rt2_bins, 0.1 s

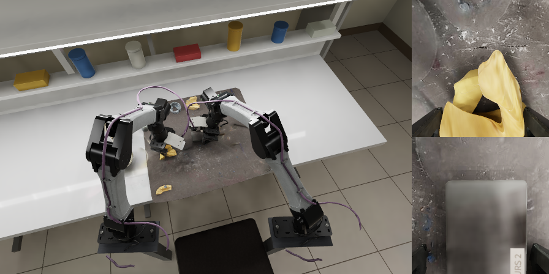R 411 29 17, -8 39 -92, 99 11 -4, 76. L 340 191 36, -6 -10 -99, -95 32 2, 57. Camera -146 23 908, 52 0 -85, -3 -100 -1

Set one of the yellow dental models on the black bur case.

0 128 128 128 128 128 127 37 128 128 128 128 128 127 131
